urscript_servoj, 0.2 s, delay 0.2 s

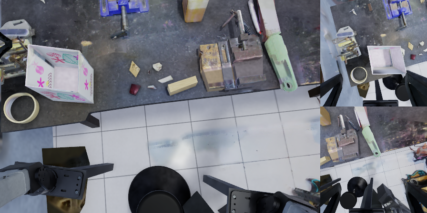R joints -14 78 99 -85 -6 -12, 275 -358 316, 45 0 -89, 0 -100 -1, 98. L joints 13 77 98 -85 7 11, 273 354 315, 46 -1 -89, 0 -100 2, 98. Camera 107 -1 704, 21 2 -98, 12 -99 0
servoj([-0.2360, 1.3582, 1.7249, -1.4772, -0.1116, -0.2086]) # right
rq_move(0) # right
servoj([0.2349, 1.3446, 1.7113, -1.4750, 0.1179, 0.1992]) # left
rq_move(0) # left

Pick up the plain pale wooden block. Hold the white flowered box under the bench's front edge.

servoj([-0.2032, 1.3524, 1.6862, -1.4591, -0.1315, -0.2583]) # right
rq_move(94) # right
servoj([0.2300, 1.3484, 1.7005, -1.4828, 0.1215, 0.2647]) # left
rq_move(152) # left
